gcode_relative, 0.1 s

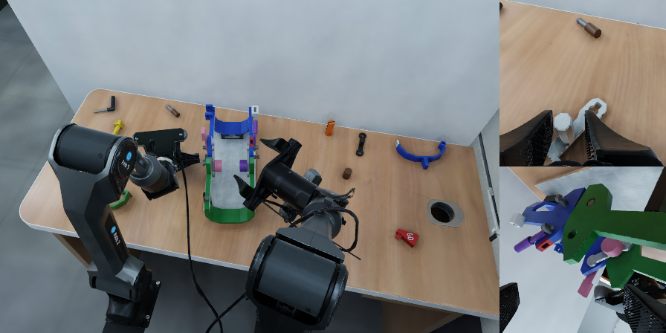R 285 -37 148, 62 68 -40, -78 45 -44, 90. L 351 199 25, 73 28 -62, 35 -94 -1, 29. Camera -178 -117 807, 56 11 -82, 20 -98 1

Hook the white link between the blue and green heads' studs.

T1 G91 G1 X0.0 Y0.0 Z0.0 A0.0 B0.0 C0.0 S90.7
T2 G91 G1 X0.0 Y0.0 Z0.0 A0.0 B0.0 C0.0 S29.5
